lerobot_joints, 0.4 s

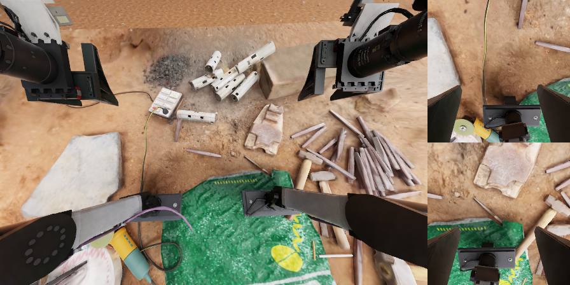R joints -11 86 111 -87 -4 -9, 278 -287 423, 47 -2 -88, -1 -100 1, 87. L joints 12 85 111 -88 5 11, 271 285 430, 49 0 -87, -1 -100 -1, 87. Camera 57 3 671, 36 -3 -93, -4 -100 1
{"right_j1.pos": -11.0, "right_j2.pos": 86.1, "right_j3.pos": 111.0, "right_j4.pos": -87.2, "right_j5.pos": -4.4, "right_j6.pos": -9.4, "right_grip.pos": 100, "left_j1.pos": 11.5, "left_j2.pos": 84.6, "left_j3.pos": 111.0, "left_j4.pos": -87.6, "left_j5.pos": 5.3, "left_j6.pos": 10.6, "left_grip.pos": 100}

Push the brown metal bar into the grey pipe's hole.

{"right_j1.pos": -6.8, "right_j2.pos": 83.9, "right_j3.pos": 104.2, "right_j4.pos": -83.6, "right_j5.pos": -1.2, "right_j6.pos": -1.3, "right_grip.pos": 100, "left_j1.pos": 11.5, "left_j2.pos": 84.6, "left_j3.pos": 111.0, "left_j4.pos": -87.6, "left_j5.pos": 5.3, "left_j6.pos": 10.6, "left_grip.pos": 100}
